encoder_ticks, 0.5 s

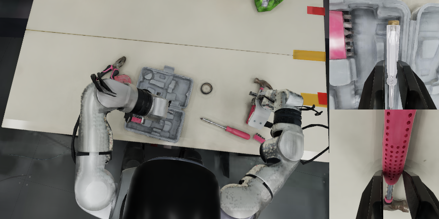R joints -65 -53 55 55 -89 -63 16, 328 -294 18, 22 -11 -97, 25 97 -5, 21. L joints -102 27 -114 -9 96 -61 -9, 253 91 36, 21 19 -96, 98 -9 20, 11. Camera 96 16 755, 21 2 -98, 14 -99 1
1312,1444,2669,2670,1040,1328,2228,21,891,2351,750,1941,3139,1351,1950,11

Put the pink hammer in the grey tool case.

1312,1444,2668,2670,1041,1328,2228,0,899,2347,746,1944,3140,1356,1946,23
